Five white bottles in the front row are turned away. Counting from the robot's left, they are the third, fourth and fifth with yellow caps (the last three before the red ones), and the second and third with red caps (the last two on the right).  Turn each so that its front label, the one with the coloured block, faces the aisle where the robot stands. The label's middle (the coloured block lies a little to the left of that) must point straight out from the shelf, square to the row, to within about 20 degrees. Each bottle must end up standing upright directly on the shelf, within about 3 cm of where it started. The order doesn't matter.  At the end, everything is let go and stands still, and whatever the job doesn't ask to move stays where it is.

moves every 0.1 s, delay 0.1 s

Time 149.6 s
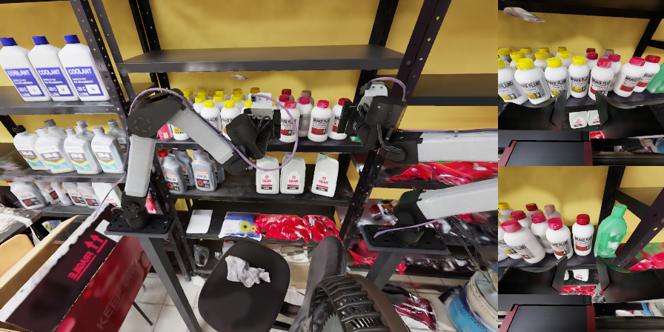C536 R584575421513497599599501487061 L515577428519479596598498480063

L494517493496498503500
L495515495496498503500
L495513498496497502500
L494511500497497502500
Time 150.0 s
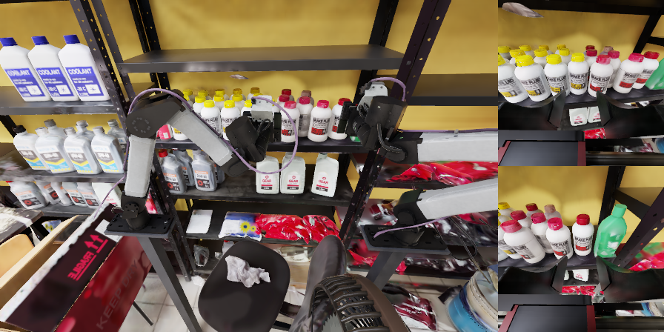C536 R584575421513497599599501487061 L515578426520480596598498479065

L495512501497497502500
L495512501497497502500
L495512501497497502500
L496511501497498502500
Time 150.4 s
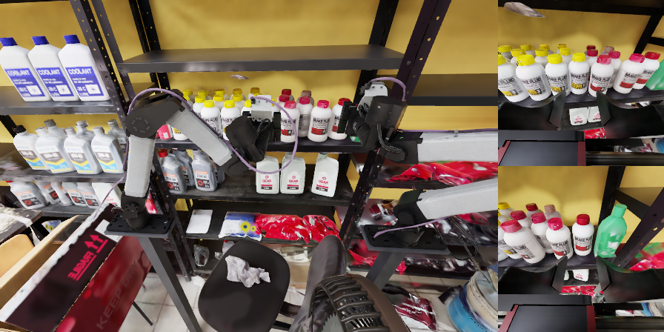C536 R584575421513497599599501487061 L514579426519482596598498481065

L498509501498498502500
L499506500
L500503500
hold
